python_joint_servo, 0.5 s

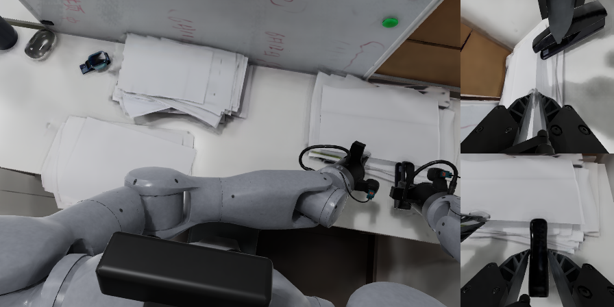R joints -54 4 -4 -106 90 8 -11, 266 -427 55, 41 1 -91, 3 -100 0, 28. L joints 66 -103 -5 -62 18 40 1, 315 -315 54, 56 -56 -61, -75 -2 -66, 9. Camera 106 -20 899, 19 3 -98, 17 -98 0
right.servo_j([-0.941, 0.074, -0.069, -1.850, 1.574, 0.135, -0.187])
right.gripper.move(0.028)
left.servo_j([1.150, -1.798, -0.091, -1.079, 0.314, 0.698, 0.020])
left.gripper.move(0.009)

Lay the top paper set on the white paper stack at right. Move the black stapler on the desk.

right.servo_j([-0.925, 0.060, -0.059, -1.839, 1.579, 0.155, -0.188])
right.gripper.move(0.000)
left.servo_j([1.142, -1.808, -0.060, -1.043, 0.264, 0.679, 0.061])
left.gripper.move(0.000)
